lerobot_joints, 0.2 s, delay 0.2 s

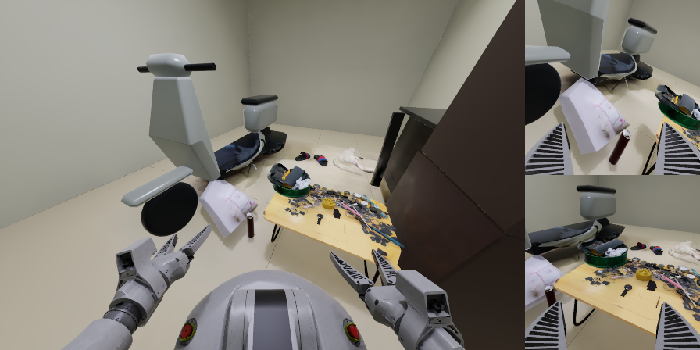R joints -143 3 8 -160 5 1 7, 280 -252 222, 93 3 -37, 4 -100 2, 119. L joints 122 -17 -12 -166 -19 28 -14, 347 259 234, 94 -3 -34, 9 -94 32, 119. Base. Head 0 33. Camera 38 24 666, 84 0 -54, 0 -100 0
{"right_j1.pos": -142.5, "right_j2.pos": 3.1, "right_j3.pos": 8.3, "right_j4.pos": -160.1, "right_j5.pos": 5.0, "right_j6.pos": 1.2, "right_j7.pos": 7.4, "right_grip.pos": 99, "left_j1.pos": 121.9, "left_j2.pos": -16.9, "left_j3.pos": -12.0, "left_j4.pos": -165.8, "left_j5.pos": -19.2, "left_j6.pos": 28.0, "left_j7.pos": -13.8, "left_grip.pos": 99, "forward.pos": 0.0, "left.pos": 0.0, "turn_left.pos": 0.0, "pan.pos": 0.0, "tilt.pos": 32.9}

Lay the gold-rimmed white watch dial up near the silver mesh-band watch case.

{"right_j1.pos": -142.5, "right_j2.pos": 3.1, "right_j3.pos": 8.3, "right_j4.pos": -160.1, "right_j5.pos": 5.0, "right_j6.pos": 1.2, "right_j7.pos": 7.4, "right_grip.pos": 99, "left_j1.pos": 121.9, "left_j2.pos": -16.9, "left_j3.pos": -12.0, "left_j4.pos": -165.8, "left_j5.pos": -19.2, "left_j6.pos": 28.0, "left_j7.pos": -13.8, "left_grip.pos": 99, "forward.pos": 20.3, "left.pos": 4.1, "turn_left.pos": 1.7, "pan.pos": 0.0, "tilt.pos": 32.9}
